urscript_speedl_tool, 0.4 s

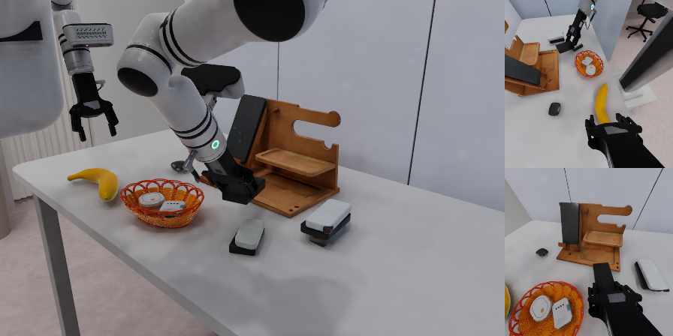R -27 297 677, 28 77 58, 90 1 -44, 50. L -347 253 892, 26 91 -33, -79 0 -61, 61. Camera 371, 0 35 94, 100 0 0

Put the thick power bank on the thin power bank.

speedl(in_tool([-0.087, 0.069, -0.071, 0.24, 0.00, -0.27]), a=5) # right
rq_move(111) # right
speedl(in_tool([0.000, 0.000, 0.000, 0.00, 0.00, 0.00]), a=5) # left
rq_move(0) # left
